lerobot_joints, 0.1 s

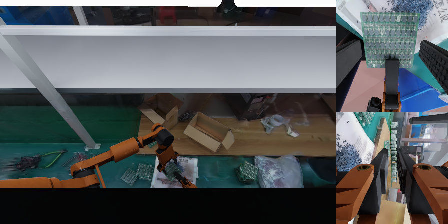R joints 99 -78 -143 -47 14 -30 -85, 320 -51 143, 72 63 -27, 21 17 96, 11. L joints -110 -109 147 -53 -23 77 -97, 352 -17 159, -20 -19 -96, 67 -74 1, 71. Torso joints 256. Base. Camera 56 1 1055, 61 0 -79, 0 -100 0
{"right_j1.pos": 98.7, "right_j2.pos": -78.0, "right_j3.pos": -143.1, "right_j4.pos": -46.9, "right_j5.pos": 13.8, "right_j6.pos": -29.8, "right_j7.pos": -84.6, "right_grip.pos": 15, "left_j1.pos": -109.8, "left_j2.pos": -108.9, "left_j3.pos": 147.1, "left_j4.pos": -53.5, "left_j5.pos": -22.8, "left_j6.pos": 77.1, "left_j7.pos": -96.6, "left_grip.pos": 98, "t1.pos": 256.5, "forward.pos": 0.0, "left.pos": 0.0, "turn_left.pos": 0.0}

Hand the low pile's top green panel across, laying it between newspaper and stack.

{"right_j1.pos": 98.7, "right_j2.pos": -78.0, "right_j3.pos": -143.1, "right_j4.pos": -46.9, "right_j5.pos": 13.7, "right_j6.pos": -29.8, "right_j7.pos": -84.6, "right_grip.pos": 0, "left_j1.pos": -109.6, "left_j2.pos": -107.6, "left_j3.pos": 147.2, "left_j4.pos": -57.2, "left_j5.pos": -23.2, "left_j6.pos": 79.6, "left_j7.pos": -97.4, "left_grip.pos": 100, "t1.pos": 256.5, "forward.pos": 0.0, "left.pos": 0.0, "turn_left.pos": 0.0}
